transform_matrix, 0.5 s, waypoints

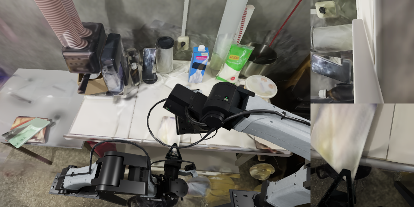R 191 -73 385, 41 7 -91, 16 -99 -1, 63. L 179 -35 161, 99 -11 -5, -5 3 -100, 62. Camera -77 -1 868, 58 9 -81, 9 -99 -4
right matrix: 0.897 0.164 0.410 0.191 0.146 -0.986 0.075 -0.073 0.417 -0.007 -0.909 0.385; gripper: 0.063
left matrix: -0.110 -0.051 0.993 0.179 -0.994 0.030 -0.109 -0.035 -0.024 -0.998 -0.054 0.161; gripper: 0.062

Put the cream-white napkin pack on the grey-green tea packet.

right matrix: 0.897 0.164 0.411 0.191 0.145 -0.986 0.076 -0.073 0.418 -0.008 -0.908 0.386; gripper: 0.062
left matrix: -0.109 -0.050 0.993 0.180 -0.994 0.033 -0.107 -0.037 -0.027 -0.998 -0.054 0.161; gripper: 0.001
